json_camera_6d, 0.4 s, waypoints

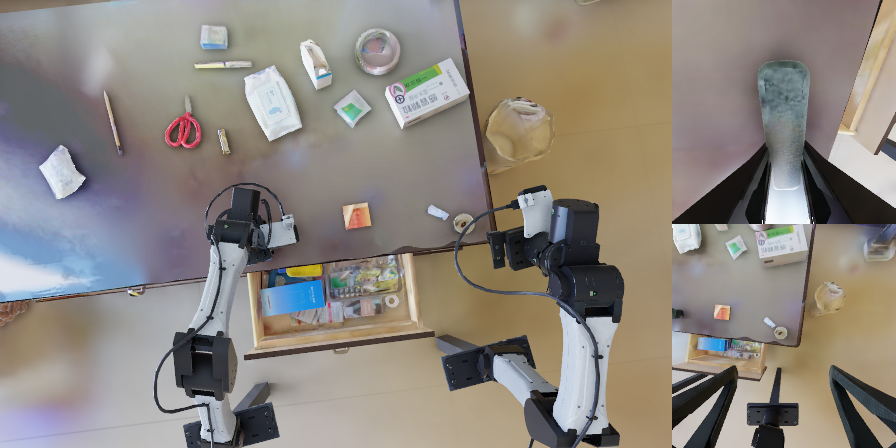R 333 12 936, -11 -31 95, 97 -26 3, 98. L -174 45 1207, 13 10 99, 27 95 -13, 32. Camera 1233, 0 -13 -99
{"right": {"position": [0.333, 0.012, 0.936], "rotation": [-0.232, -0.917, -0.325, 0.966, -0.256, 0.032], "gripper": 0.098}, "left": {"position": [-0.174, 0.045, 1.207], "rotation": [0.954, -0.285, -0.092, 0.272, 0.953, -0.130], "gripper": 0.032}}

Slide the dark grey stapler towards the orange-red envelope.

{"right": {"position": [0.333, 0.012, 0.935], "rotation": [-0.232, -0.917, -0.325, 0.966, -0.256, 0.032], "gripper": 0.098}, "left": {"position": [-0.165, 0.043, 1.206], "rotation": [0.954, -0.270, -0.130, 0.252, 0.958, -0.135], "gripper": 0.025}}
